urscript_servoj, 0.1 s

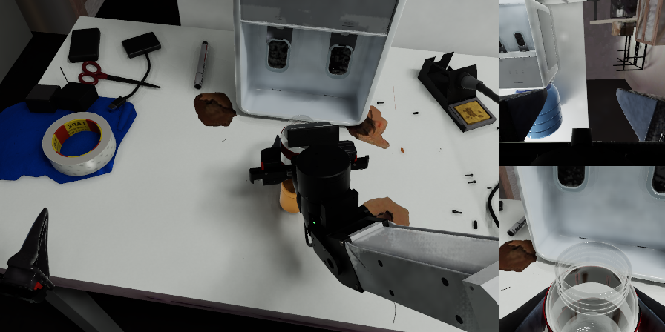R joints 35 127 70 38 18 5, 498 -2 79, 91 28 -30, 30 -95 1, 61. L joints 2 4 5 0 1 5, 244 303 200, 100 -3 0, 3 100 6, 88. Camera 70 -3 611, 56 11 -82, 19 -98 0
servoj([0.6190, 2.2124, 1.2245, 0.6586, 0.3219, 0.0959]) # right
rq_move(79) # right
servoj([0.0394, 0.0628, 0.0809, 0.0078, 0.0242, 0.0850]) # left
rq_move(0) # left

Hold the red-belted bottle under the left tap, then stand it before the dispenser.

servoj([0.6171, 2.1777, 1.3501, 0.4530, 0.2811, 0.1122]) # right
rq_move(198) # right
